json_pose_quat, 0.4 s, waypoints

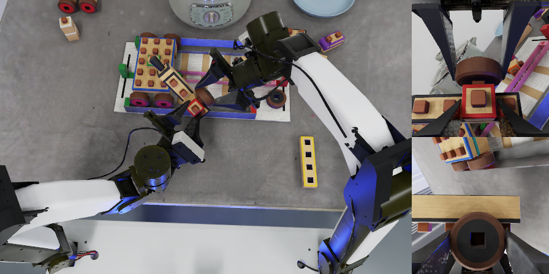R 332 -14 170, -8 77 -63, -35 -61 -71, 51. L 300 18 158, 92 -37 -14, -35 -62 -71, 31. Camera -2 -28 795, 35 2 -94, 3 -100 -1
{"right": {"position": [0.332, -0.014, 0.170], "rotation": [0.414, -0.891, 0.146, 0.111], "gripper": 0.051}, "left": {"position": [0.300, 0.018, 0.158], "rotation": [0.134, -0.627, 0.418, -0.644], "gripper": 0.031}}

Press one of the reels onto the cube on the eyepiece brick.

{"right": {"position": [0.331, -0.016, 0.167], "rotation": [0.413, -0.892, 0.149, 0.110], "gripper": 0.010}, "left": {"position": [0.299, 0.017, 0.158], "rotation": [0.130, -0.626, 0.419, -0.645], "gripper": 0.000}}
